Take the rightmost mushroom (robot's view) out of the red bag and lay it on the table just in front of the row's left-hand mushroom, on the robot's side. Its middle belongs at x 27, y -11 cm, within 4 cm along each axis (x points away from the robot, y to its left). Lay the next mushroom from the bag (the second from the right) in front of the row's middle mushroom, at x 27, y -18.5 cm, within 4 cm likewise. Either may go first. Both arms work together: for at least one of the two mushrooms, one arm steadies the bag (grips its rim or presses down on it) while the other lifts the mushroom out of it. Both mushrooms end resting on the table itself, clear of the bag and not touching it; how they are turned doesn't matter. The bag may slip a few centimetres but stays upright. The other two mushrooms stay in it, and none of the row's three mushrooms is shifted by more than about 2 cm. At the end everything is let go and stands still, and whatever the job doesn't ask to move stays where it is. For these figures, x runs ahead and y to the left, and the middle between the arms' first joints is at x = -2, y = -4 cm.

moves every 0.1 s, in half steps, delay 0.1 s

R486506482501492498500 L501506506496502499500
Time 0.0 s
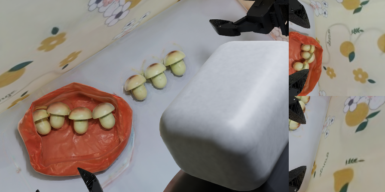C572 R545704380434559547560503580093e608692278 L449703275453528584587501549093e523647156

R471514465500486497500 L500512513490506497500
R452524438498476496500 L500514523485510496500e425512473
R437528422499468494500e551476483 L500516530482514494500e402520471
R430536407500464493500e560472490 L505520536479518494500
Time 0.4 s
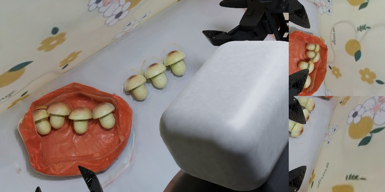C572 R536708369429560537547501588093e612690276 L449708278460540582590502543093e514651155

R430538401502462491500 L499518537479518494500
R425540397499460492500 L499518537479516494500
R424538399499460492500 L497514538478516496500
R424540402499462492500 L497514540479516494500e403578545
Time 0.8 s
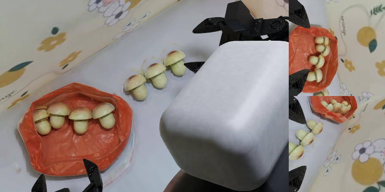C572 R523714352426564520524498597093e620687278 L450714283471555578594502533093e500661156

R424538402500462493500 L493512542480516497500e398580558
R422536401500460493468e501504568 L490516540480518497500
R422536401500460493468e486510578 L493516542481516495500
R423536403500460493472 L491520541481516495464
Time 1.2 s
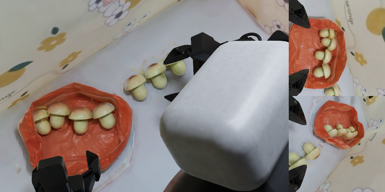C572 R505723330427568497494498600075e620687290 L451720290485571569598501520093e480678172

R424536405500460493485 L496518542479516494464
R424534405500460493500 L494522538478516493468
R424534405500460493500 L494520544479514494483e366482584
R428532413502464494500 L482530534475514496500e362460576
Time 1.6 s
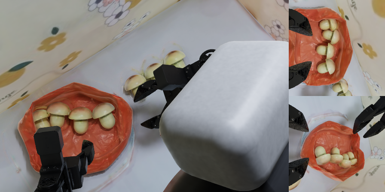C572 R492729312433571479469499595061e612690302 L453724297496580560599498510059e465686190

R432530421502466494500 L486532535472516494500e376454587
R450524440501474496500 L486530532475514493500
R463516459502482497500 L494528528479514494500
R482508481501492498500 L497522520484510495500e448466556
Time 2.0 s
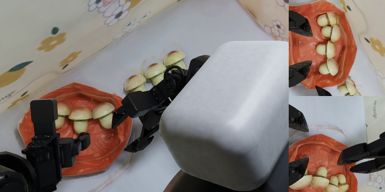C572 R481734298441574466450500587061e598693310 L451730303506589546600494500057e444679205

R494502495 L498516513487508498500e460468540
L495510506493504500500
L498502503
hold
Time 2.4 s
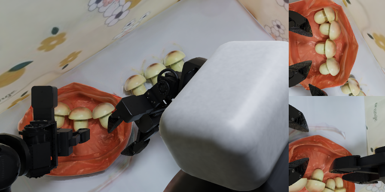C572 R479735296442574465448500585061e596693311 L451733306510592539600491496057e437674213

hold
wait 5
R494518495 L501520508
R484536491 L504540518
R481554483 L515558524500498500500
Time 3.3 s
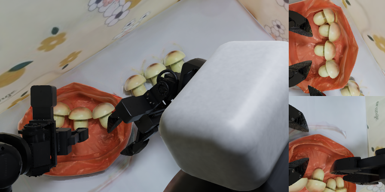C572 R478737296442574466448499586061e595694310 L450735307509592539600492496057e437674213

R476562479 L517570528e493496512
R477560480 L519568525e486488515
R479552481 L506562515
R482540484498498499465 L508548513
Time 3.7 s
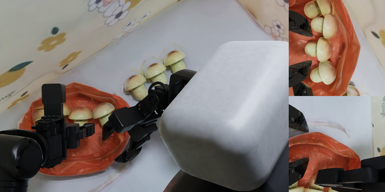C572 R473749294442574466448499586061e592695307 L452748313508591540600492498057e437675215

R485532486498498499465 L510538513
R489516494500500500460 L507520508498500499471
R495504496500500500464 L505508504498500499471e491490506
R497498498500498500475e498498513 L502500504500500500477e489488502
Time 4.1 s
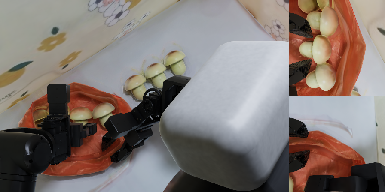C572 R471755292443574465448500585013e590695306 L454754315509592539600491498041e438676218

R497498498500498500488e499498514 L497502498500500500487
L501502498500500500487
L501502498500500500487
hold
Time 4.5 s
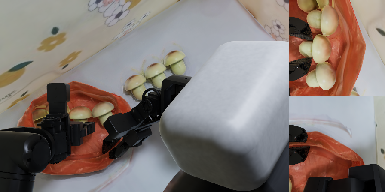C572 R471754292443574465447500585005e590695307 L453754315508592539600492498041e437674218

hold
L504480495
L504460491
L505426494
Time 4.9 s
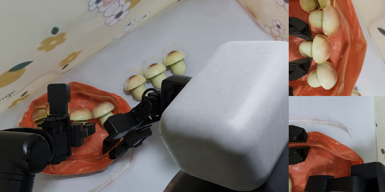C572 R471754292443574465447500585005e590695307 L454751313508592538600492498041e436673217

L506404495
L501398496e467462500
L500400497e457446500
L494424495
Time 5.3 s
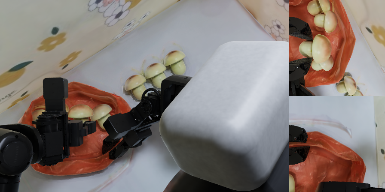C572 R471754291443574465447500585005e590695307 L456732311509592538600491498041e432669217

L498446499
L499472502
L496488505e490484500
L499496502e493488500
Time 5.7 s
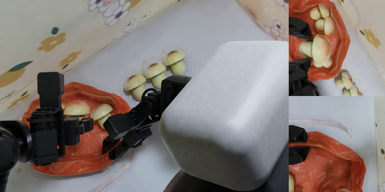C572 R471754291443574465447500585005e590695307 L456726310509592539600491498041e429664217

L499496502
L500496503
L499496504
L499496504
L500498503
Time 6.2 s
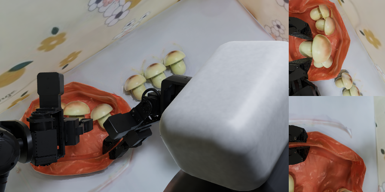C572 R471754291443574465447500585005e590695307 L456726310508592539600492498041e428663217

hold
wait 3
R500500500500500500540
R500500500500500500540
R510476507502500501535
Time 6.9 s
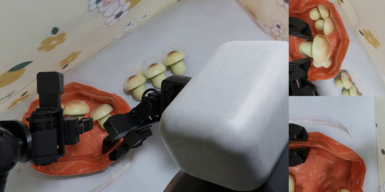C572 R471754291443574464447501585019e590695307 L456725311508592539600492498041e428663217

R519454515502502501517 Le488482499
R529420525500502503506 Le487478500
R539400532 L495500496
R552404554504510505500 L522504507500498500490
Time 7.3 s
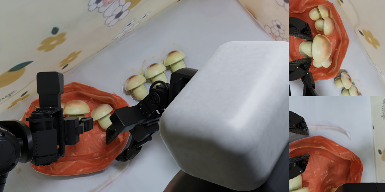C572 R478742295444575464448502585045e597693309 L456725311508592539600492498041e427662217

R564416571504520508500 L545506514500494500490
R580446583502530507500 L585514520499492494490
R587466591500536507500 L606518526499488494490
R594478594500540507500 L625520527499488494490
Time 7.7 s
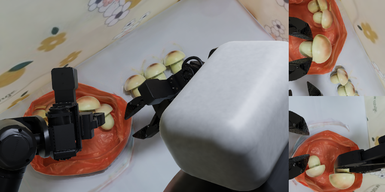C572 R493730311435572476465499593045e612689306 L468727315505592540600492506041e432668222

R595478597501540506500 L632522528499488494490
R596478595501540506540 L634522529499486494490
R593478599502540507540 L637522529499486494490
R595480597501540506540 L637520529499488494490e568542559
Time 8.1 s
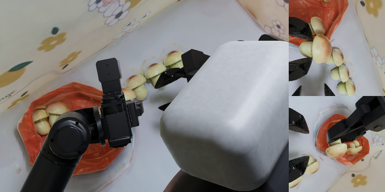C572 R509726327428569493488498599062e627683293 L489730321502591541598490516041e443679231

R595480600501540506522 L632522528499488494490e571534559
R595478600501540506510 L625530527500486497490
R598478599501540506500 L626538526500482497490
R596478598502540507500 L596564515500490497490
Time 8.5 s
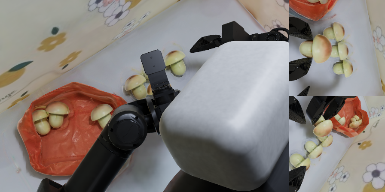C572 R528722346426566512515499599093e630679277 L514734329499591542595488528041e458687241

R598480599504542505500 L565588507e529506517
R593480593502538504500 L521584499e500496510
R585480587501536506500e494504498 L504566495
R562482570502528504500e505498506 L496548499
